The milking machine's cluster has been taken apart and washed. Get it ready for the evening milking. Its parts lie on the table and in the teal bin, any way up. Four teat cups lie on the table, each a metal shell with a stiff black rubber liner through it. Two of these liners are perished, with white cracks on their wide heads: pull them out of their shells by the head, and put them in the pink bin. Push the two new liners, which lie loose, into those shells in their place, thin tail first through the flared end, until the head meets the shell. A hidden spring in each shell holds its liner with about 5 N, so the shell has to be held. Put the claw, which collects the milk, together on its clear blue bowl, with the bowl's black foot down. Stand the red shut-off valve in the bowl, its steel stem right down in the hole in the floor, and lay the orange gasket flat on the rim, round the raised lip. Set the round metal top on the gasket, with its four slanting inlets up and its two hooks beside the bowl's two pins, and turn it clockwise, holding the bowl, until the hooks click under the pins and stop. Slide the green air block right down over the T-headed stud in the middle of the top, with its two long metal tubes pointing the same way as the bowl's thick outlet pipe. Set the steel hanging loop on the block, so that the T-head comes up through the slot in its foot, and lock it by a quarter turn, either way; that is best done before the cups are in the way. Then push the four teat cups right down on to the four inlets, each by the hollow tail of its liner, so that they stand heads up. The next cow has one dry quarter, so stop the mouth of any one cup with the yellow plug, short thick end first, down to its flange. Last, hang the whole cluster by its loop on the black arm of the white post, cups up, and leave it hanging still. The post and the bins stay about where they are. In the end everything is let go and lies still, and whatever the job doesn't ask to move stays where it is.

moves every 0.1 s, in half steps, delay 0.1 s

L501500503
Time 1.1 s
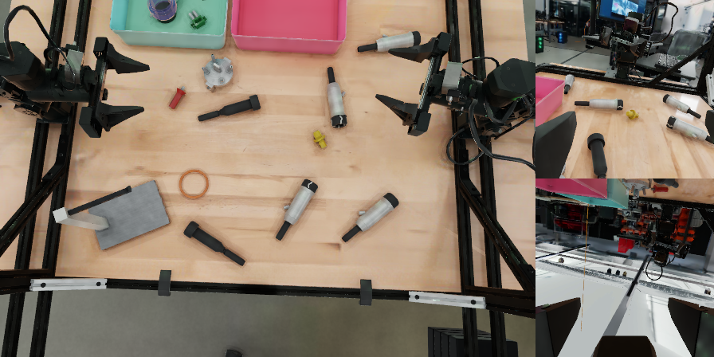C578 R553670335404500528472513405080 L446672327600503499499485401080

L501502507502498505500
L503502512503494512500
L506500518504492517500
L506500526505488519500
L508500534507484525500
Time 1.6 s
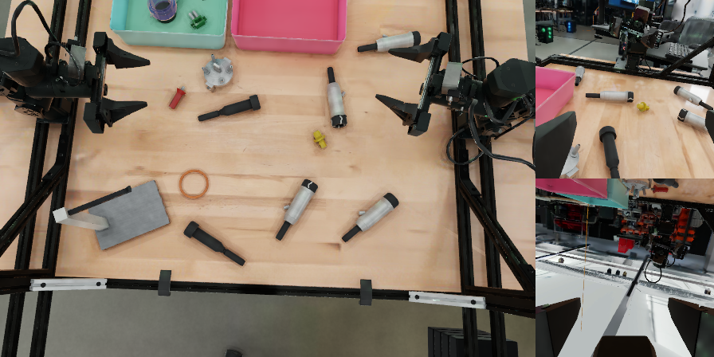C578 R553670335404500528472513405080 L446672331599512504506488401080

L510502537505484530500
L512504544503482534500
L511506550502480538500
L512510553500480541500
L512510559497478542500
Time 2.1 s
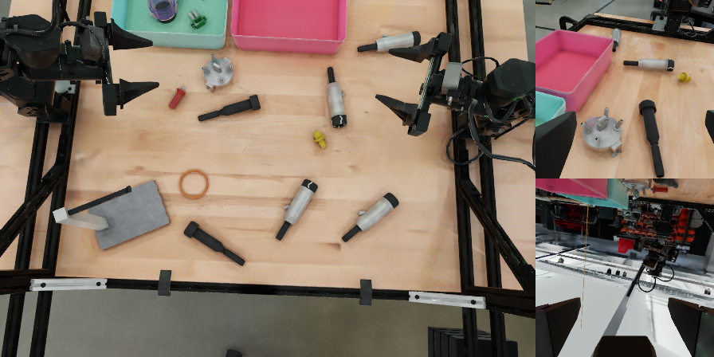C578 R553670335404501528472513405080 L448674341590539520524495403080

L510514563495476543500
L509518567491474546500
L507522570487474547500
L506524574484474543500
L500528576480474542500
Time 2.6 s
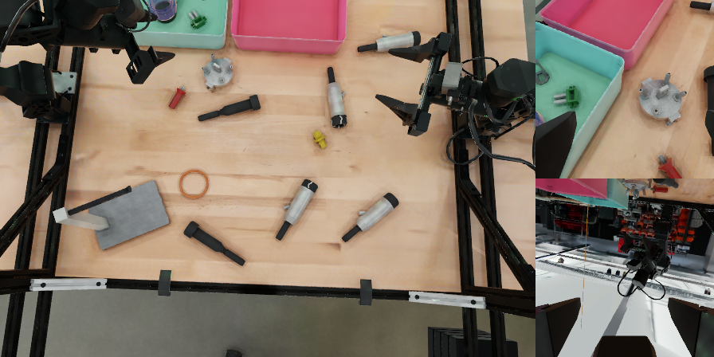C578 R553670335404501528472513405080 L450679358561573532545502411080

L496534576478474543500
L490536576475476539500
L486538574474476537500
L481540570473476532500
L478542562472476530500
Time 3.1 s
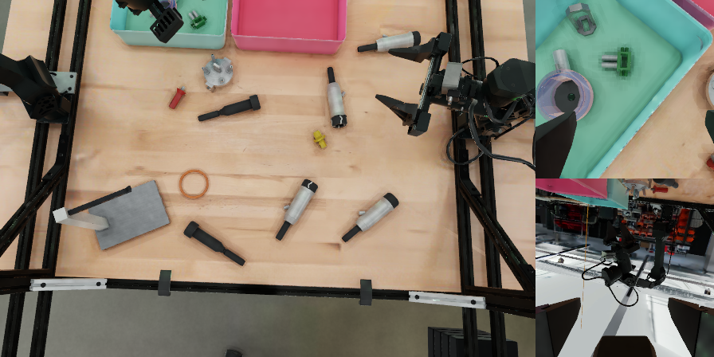C578 R553670335404501528472513405080 L447689378522595523564504423080

L476538557474478526500
L476536553475480522500
L476532546478482517500
L476530537479484515500
L479524528482488512500
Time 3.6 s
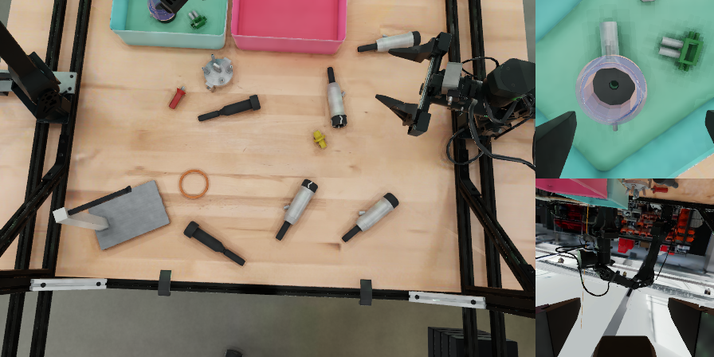C578 R553670335404501528472513405080 L441697390502600506575503434080

L485518520488492508500
L491510511494494504500
L498504506
hold
hold
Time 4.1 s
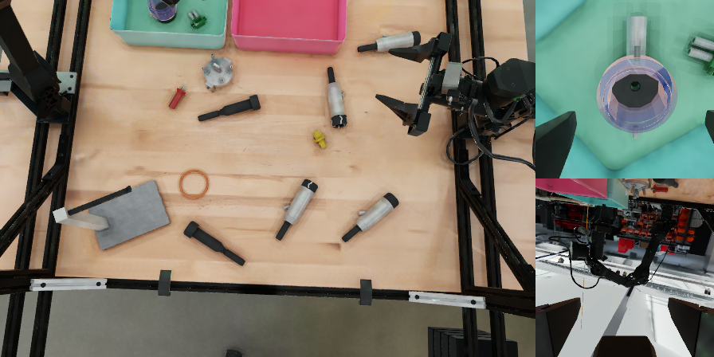C578 R553670335404500528472513405080 L439701393497600499578502438080

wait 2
L502512501
L500524500
L498532499
L498530499
L499530502498502499500
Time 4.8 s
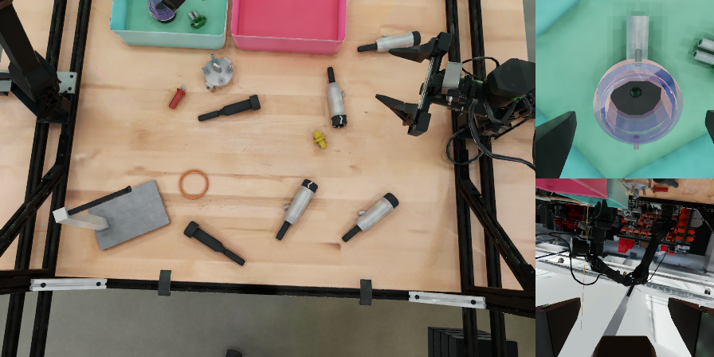C578 R553670335404500528472513405080 L439705393497600499578502438080

L499530502
L499530502
L500524500
L500512500500500500460
L500504500500500500460
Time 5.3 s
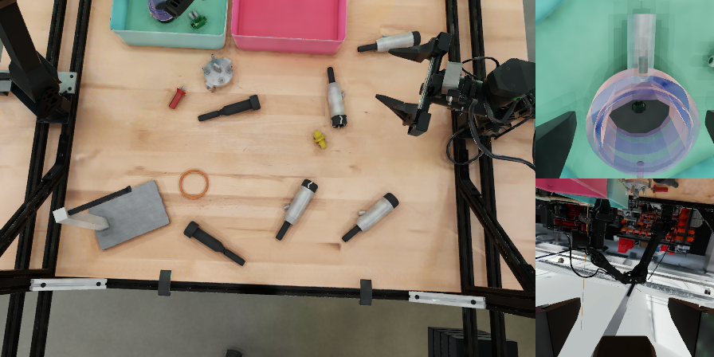C578 R553670335404500528472513405080 L439712394497600499578501437068

L498502499500500500460
L498500499500500500460
L499502497500500500460
L500500500500500500460
L498456499
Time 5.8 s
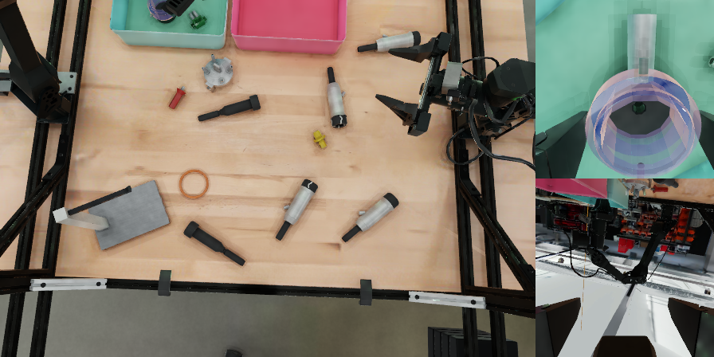C578 R553670335404500528472513405080 L439712394498600499578501437064

L499410497
L500430500
L500474500
hold
hold
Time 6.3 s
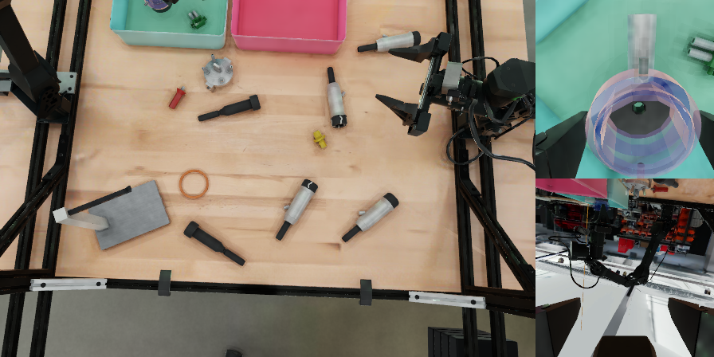C578 R553670335404500528472513405080 L439701394497600499578501437064

hold
L515492491501504498490
L551472467503514497490
L592448432504526495490
L614430400505534493490
L605428384505536493490
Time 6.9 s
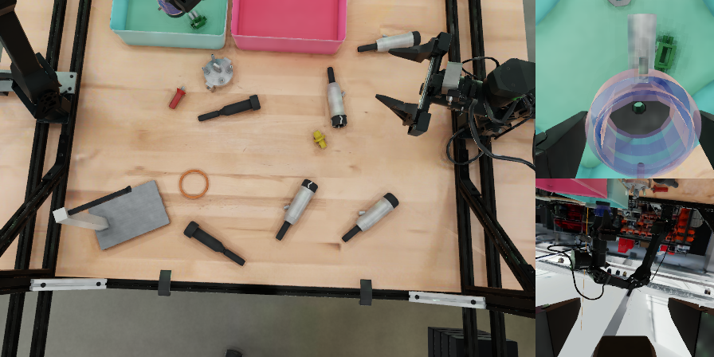C578 R553670335404500528472513405080 L451694385499600501569501428064

L582438389505532493490
L551458421502520494490
L518482467501508498490
L502494494
hold
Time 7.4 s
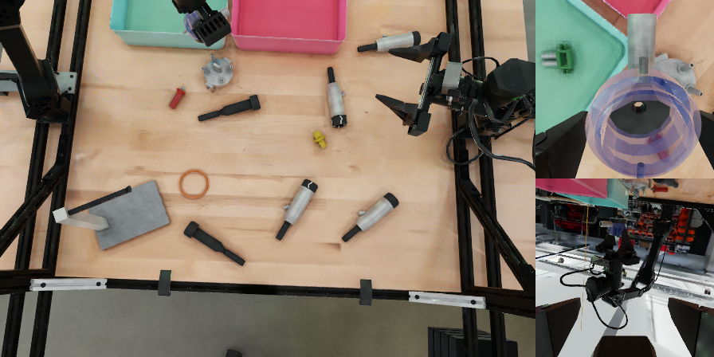C578 R553670335404500528472513405080 L466684366503600503555500416064

hold
hold
L510506491
L536518456497506501490
L561536411497512503490
L579552364497518503490
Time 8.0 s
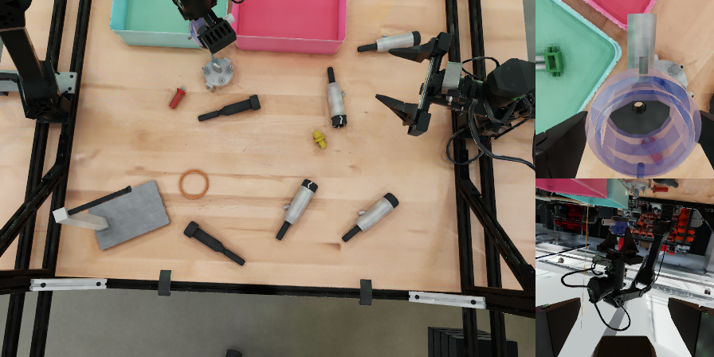C578 R553670335404500528472513405080 L470686361502600503552501415064

L579566329496520505490
L565574306496520505490
L541576300498520506490
L517570316498518506490
L501558353498514504490
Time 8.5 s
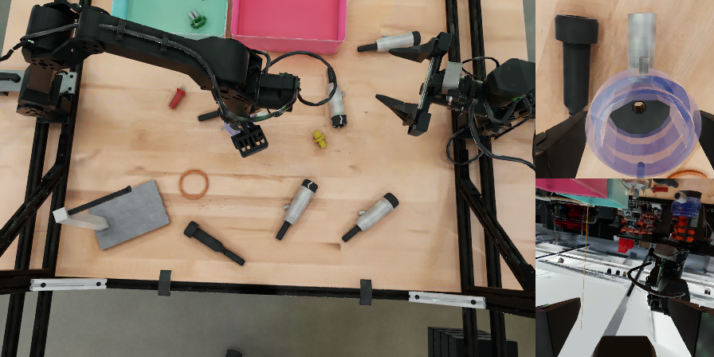C578 R553670335404500528472513405080 L485704316498600501537501407064

L496536407499508502490
L498514462
L500500494
hold
hold
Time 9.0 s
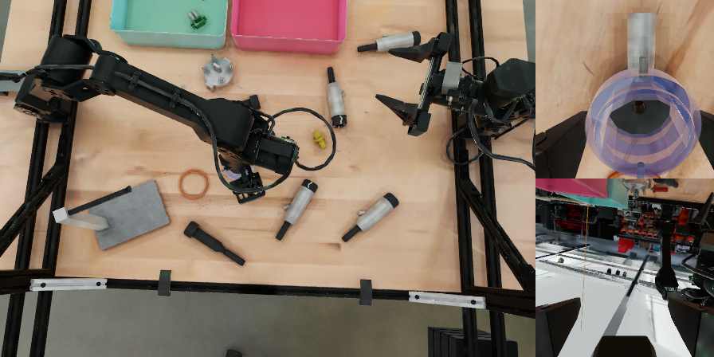C578 R553670335404500528472513405080 L484710300497600501532502405064

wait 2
L500504500
L499510502
L500510500
L500508500
L502508501
L502508501
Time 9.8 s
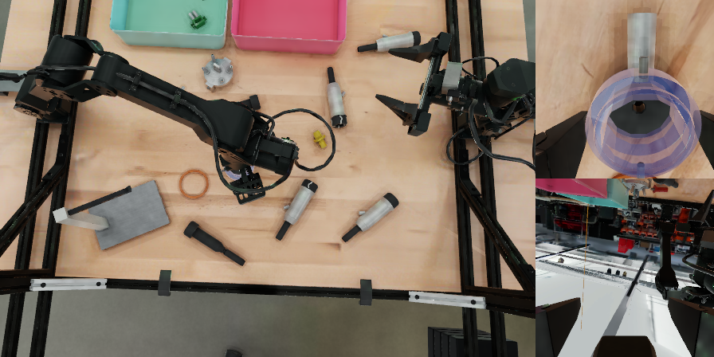C578 R553670335404500528472513405080 L484712300497600501532502405064

L500512500
L500500500
L500500500
hold
hold
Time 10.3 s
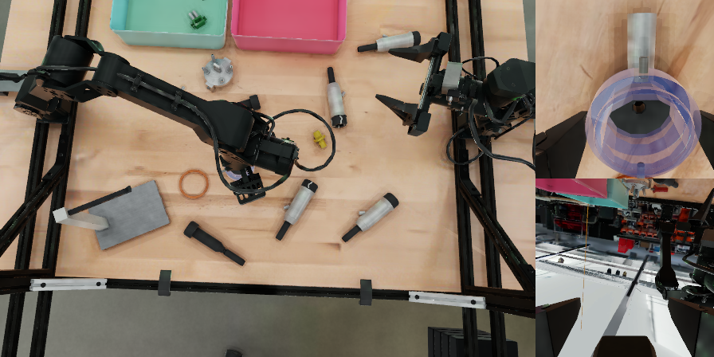C578 R553670335404500528472513405080 L484712300497600501532502405064

hold
hold
L500502500500500500516
L500502500500500500516
L500502500500500500514
hold
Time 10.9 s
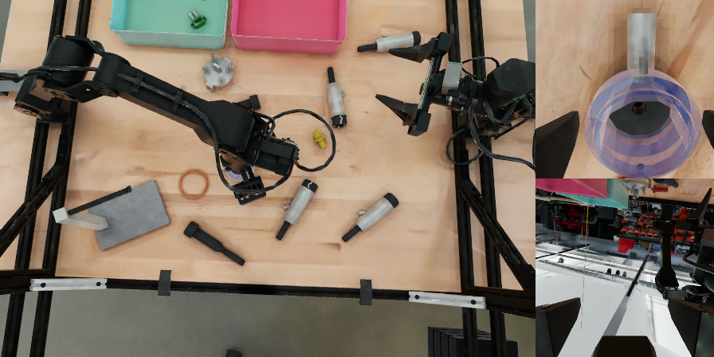C578 R553670335404500528472513405080 L484712300497600501532502405077

hold
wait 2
L497464501
L498428499
L499430502
L500452500
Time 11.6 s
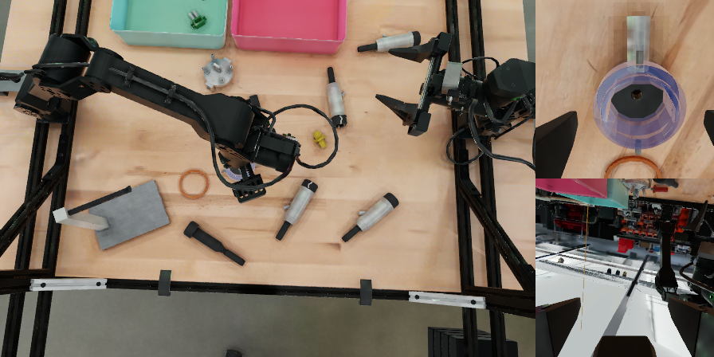C578 R553670335404500528472513405080 L484704300497600501532502405078

L500480500
L500492500
L500500500
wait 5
L497500501500502500500
L488502508504510500500
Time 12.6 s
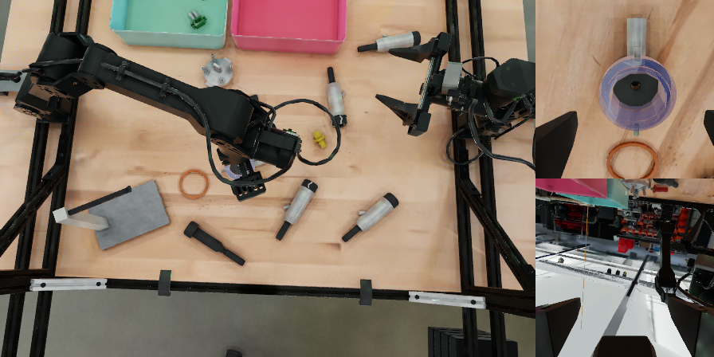C578 R553670335404500528472513405080 L484700300497600501532502405078

L477504514511520500500
L464506519514532502500
L451508525517540505500
L441508532519548506500
L434510537523554507500
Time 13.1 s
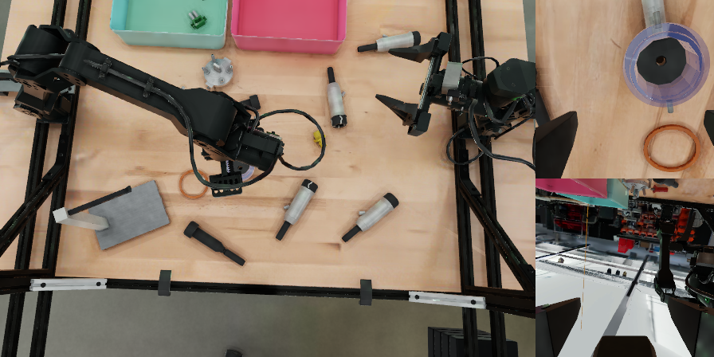C578 R553670335404500528472513405080 L476701305496599511508511401078

L427512543524560510500
L422512545525562513500
L421514549526562515500
L422514552527562518500
L423514554525560519500
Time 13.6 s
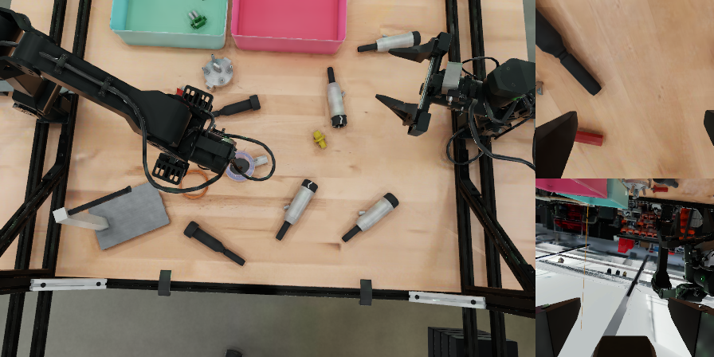C578 R553670335404500528472513405080 L458703316497595532455527415078

L426514551525556519500
L432514547523550518500
L444512541519544517500
L452512536515536515500
L465508526512526512500
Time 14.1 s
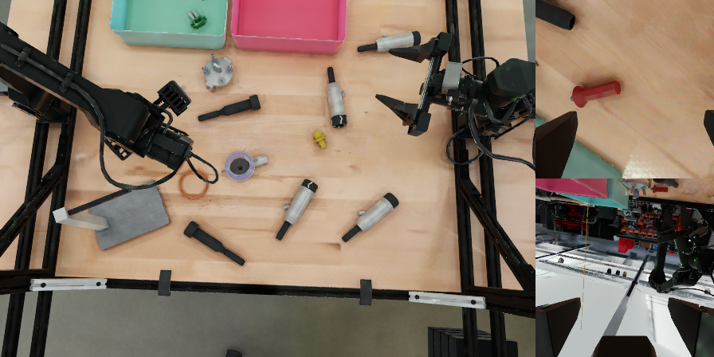C578 R553670335404500528472513405080 L442705327501588548420529448078

L480504517508514508500
L491502507503506503500
hold
hold
hold
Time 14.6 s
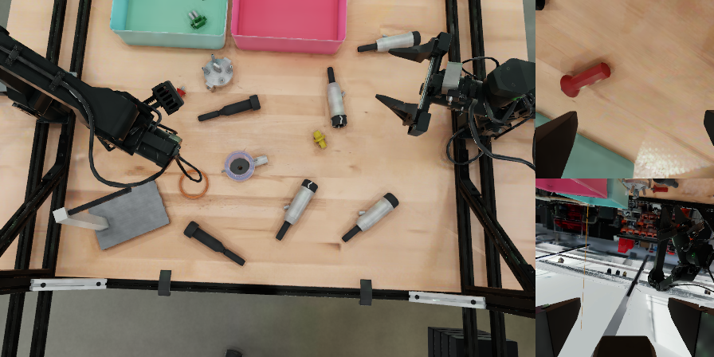C578 R553670335404500528472513405080 L439706330502586552414528458078

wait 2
L502500501502504501500
L504504500504514502500
L506506500508528506500
L509508499513544510500
L511508500519554512500
L511508500522558514500
L512506498525560517500
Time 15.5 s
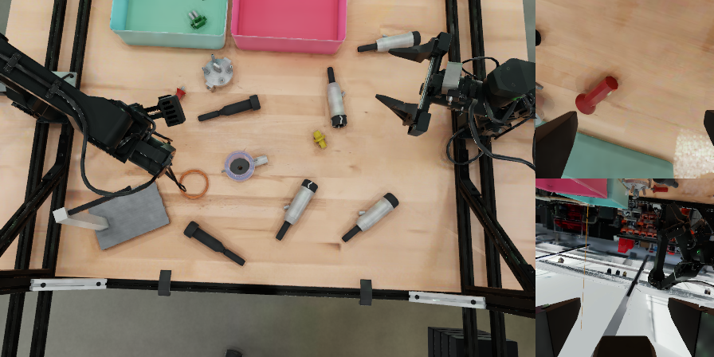C578 R553670335404500528472513405080 L441708330514581557403523491078

L512506498527560518500
L512504497528558516500
L508504497528552516500
L506502496524542515500
L505500498519532510500
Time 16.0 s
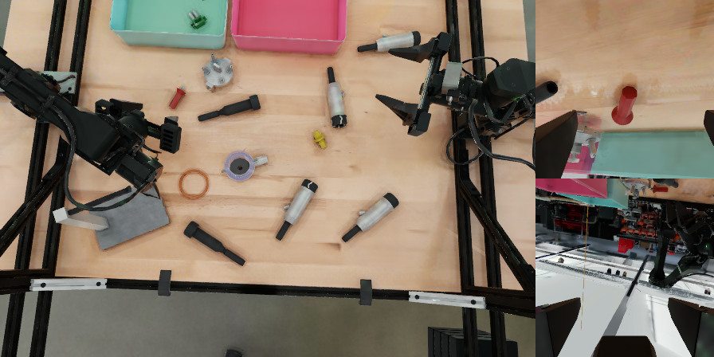C578 R553670335404500528472513405080 L443709328533571563409505541078

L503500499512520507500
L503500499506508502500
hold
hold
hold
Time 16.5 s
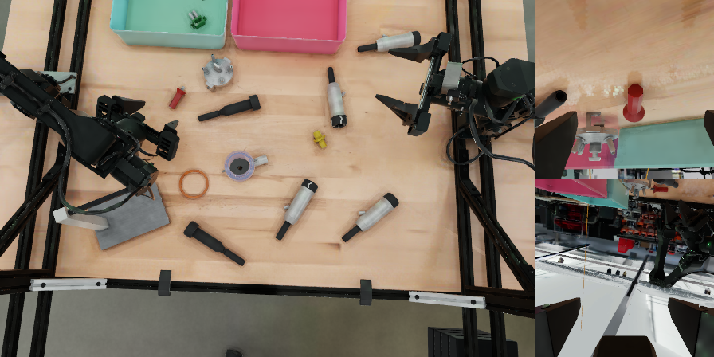C578 R553670335404500528472513405080 L444709328538568563415499552078

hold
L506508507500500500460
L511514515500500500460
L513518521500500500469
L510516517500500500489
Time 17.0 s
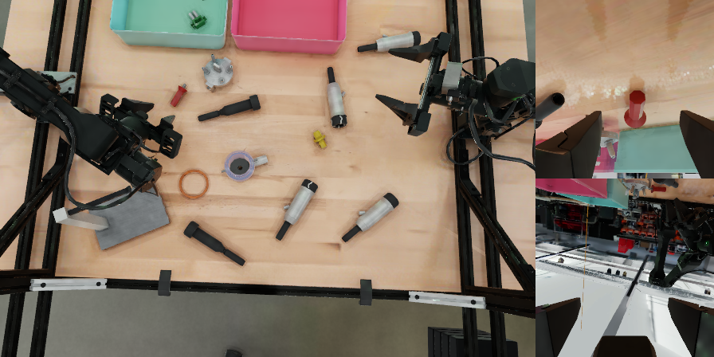C578 R553670335404500528472513405080 L445711330538568563414499552043

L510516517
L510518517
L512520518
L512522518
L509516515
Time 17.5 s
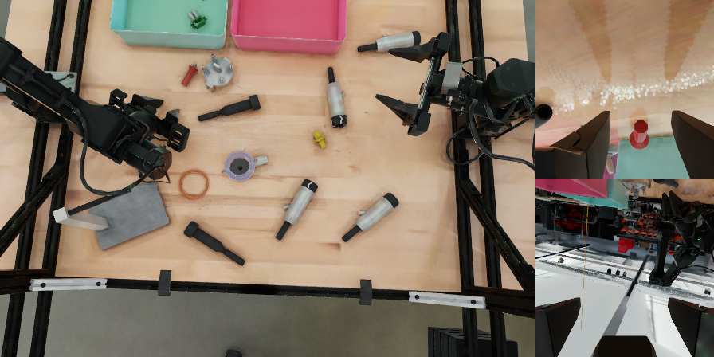C578 R553670335404500528472513405080 L448716334538568563414500552036

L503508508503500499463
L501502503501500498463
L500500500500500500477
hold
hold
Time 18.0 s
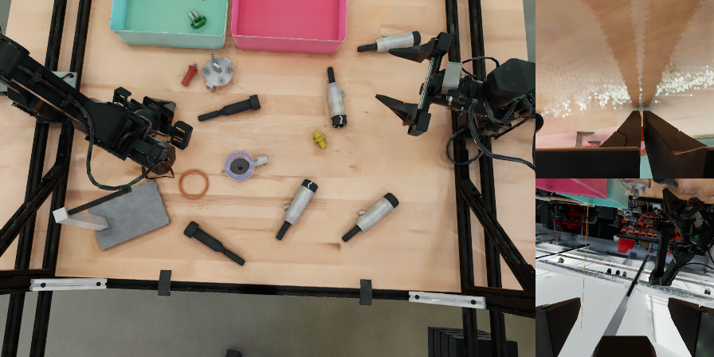C578 R553670335404500528472513405080 L449717336538567564414499552000

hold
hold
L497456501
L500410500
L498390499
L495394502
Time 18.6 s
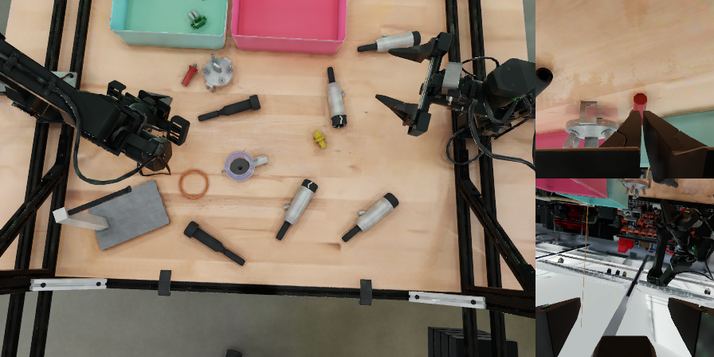C578 R553670335404500528472513405080 L449706336538568563415499552000

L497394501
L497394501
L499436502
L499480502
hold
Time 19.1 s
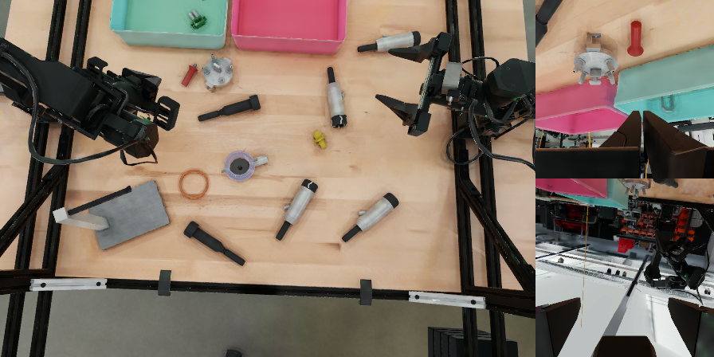C578 R553670335404500528472513405080 L449684336538568563415499552000

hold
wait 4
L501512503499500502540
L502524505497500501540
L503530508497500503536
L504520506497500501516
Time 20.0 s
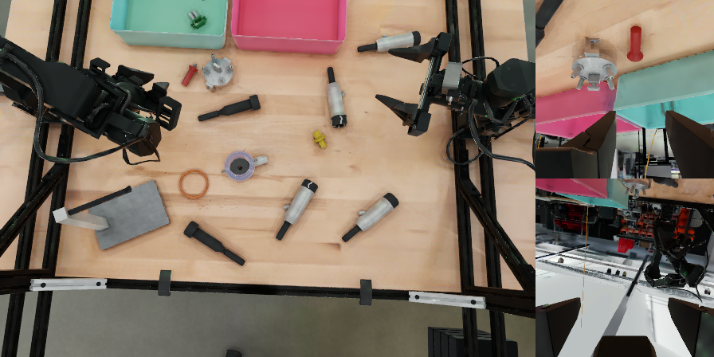C578 R553670335404500528472513405080 L449688336537568563414499552034

L504520506497500501505
L504526506497500503500
L502530510497498503500
L502520505
L502522505497500501500
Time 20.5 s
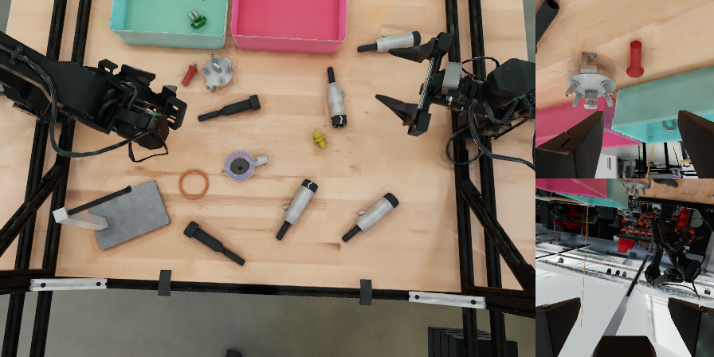C578 R553670335404500528472513405080 L450693338536571561414499551045

L502526505497500503500
L504526506495500502500
L504522506
L502520505497500503500
L502518505
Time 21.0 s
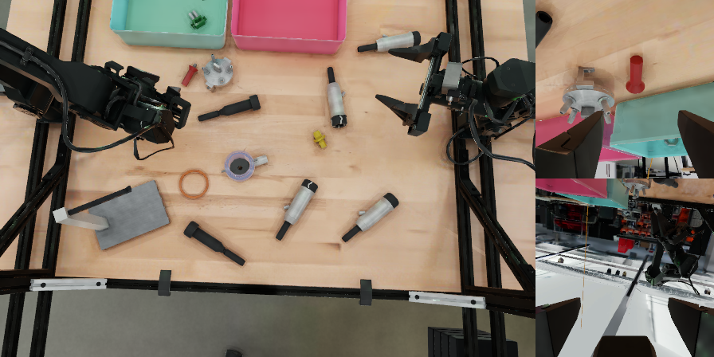C578 R553670335404500528472513405080 L450699340535573559414500551045

L502518505
L502516505497500501500
L501514503
L501512503
L501510503499498502500
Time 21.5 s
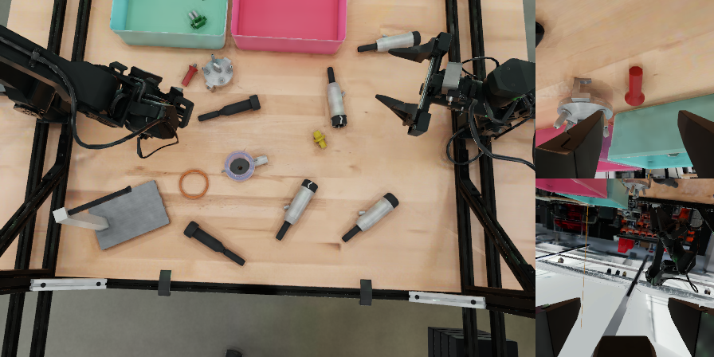C578 R553670335404500528472513405080 L451703341534574558414500551045

L501510503
L501510503
L502510501497500501500
L502510501
L501510503
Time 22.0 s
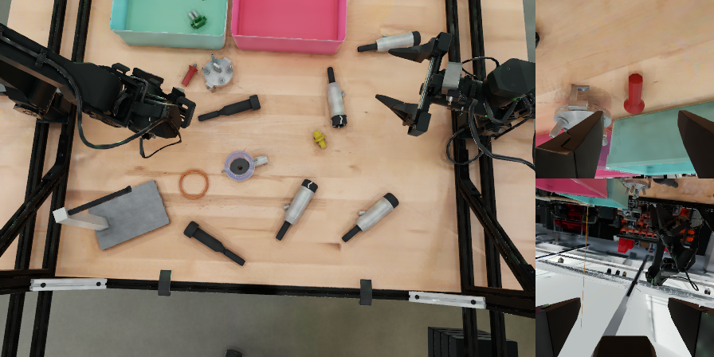C578 R553670335404500528472513405080 L451705341532575557413499550045

L501510503
L501510503
L501510503497500501500
L501510503
L501510503
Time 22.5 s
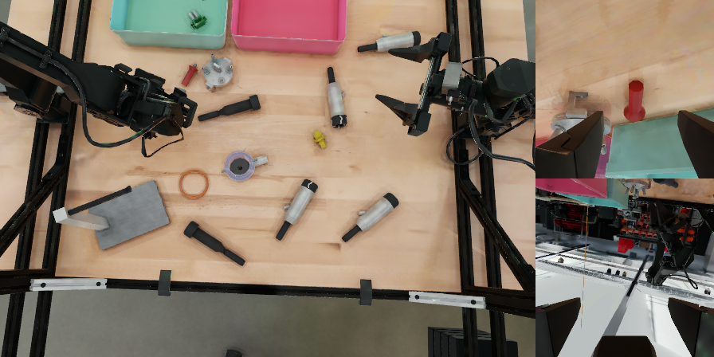C578 R553670335404500528472513405080 L451707342532576556413500550045

L502508501
hold
hold
hold
hold
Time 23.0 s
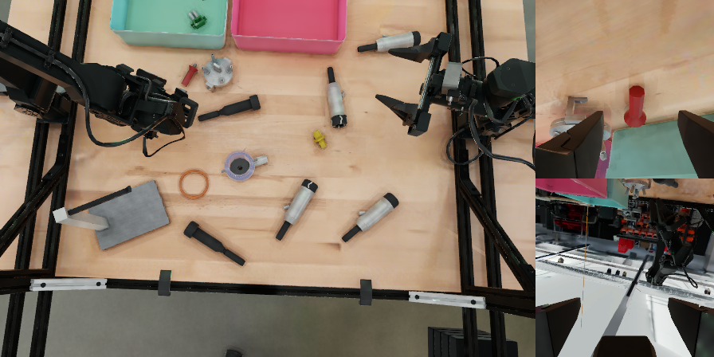C578 R553670335404500528472513405080 L451709342532576556413499550045

L505510509
L516536524498500504500
L524554541
L519546536
L508522516
L504504502
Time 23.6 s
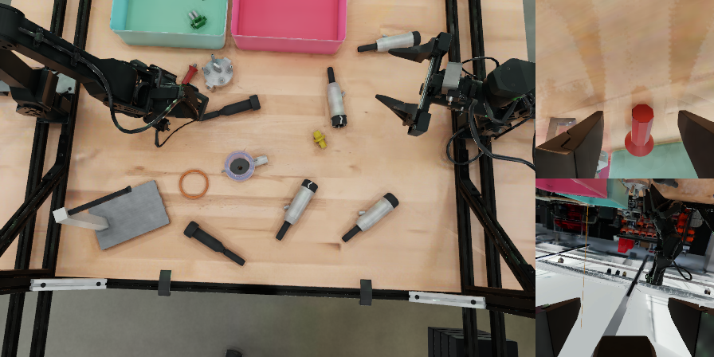C578 R553670335404500528472513405080 L455717349531577555414499550045

hold
hold
hold
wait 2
L500500500500500500460
L500500500500500500460
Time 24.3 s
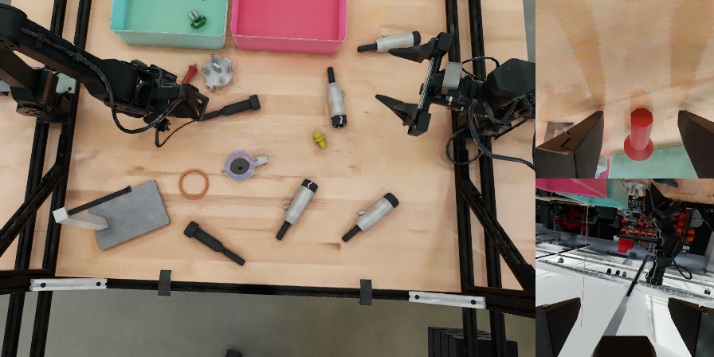C578 R553670335404500528472513405080 L455717349531577555414498550033

L499500502500500500467
L498500499500500500487
L498500499500500500488
L500500500500500500488
L499502502500500500488
L498454499
L498410499
L498388499
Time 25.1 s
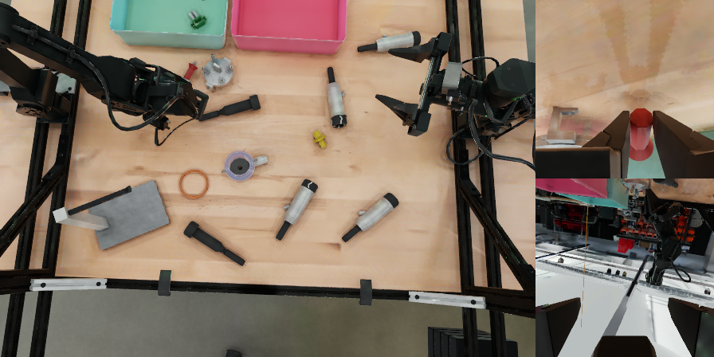C578 R553670335404500528472513405080 L455712349531577555413499550012

L497390501
L500390500
L497392501
L498392499
L497392501
